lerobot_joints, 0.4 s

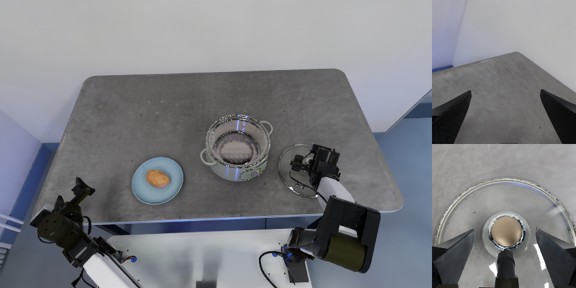R joints -22 74 27 0 -2 1, 298 -417 54, 60 -23 -77, -37 -93 -1, 77. L joints 50 5 4 -11 25 -24, 198 423 153, 88 42 -22, 48 -75 46, 88. Camera -91 -46 867, 52 -1 -85, -4 -100 -1
{"right_j1.pos": -21.8, "right_j2.pos": 74.4, "right_j3.pos": 27.2, "right_j4.pos": 0.5, "right_j5.pos": -1.8, "right_j6.pos": 1.5, "right_grip.pos": 87, "left_j1.pos": 50.3, "left_j2.pos": 4.6, "left_j3.pos": 3.8, "left_j4.pos": -10.8, "left_j5.pos": 24.9, "left_j6.pos": -23.7, "left_grip.pos": 100}

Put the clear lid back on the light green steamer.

{"right_j1.pos": -21.8, "right_j2.pos": 75.7, "right_j3.pos": 27.1, "right_j4.pos": 2.5, "right_j5.pos": -1.8, "right_j6.pos": 1.5, "right_grip.pos": 88, "left_j1.pos": 50.3, "left_j2.pos": 4.6, "left_j3.pos": 3.8, "left_j4.pos": -10.8, "left_j5.pos": 24.9, "left_j6.pos": -23.7, "left_grip.pos": 100}
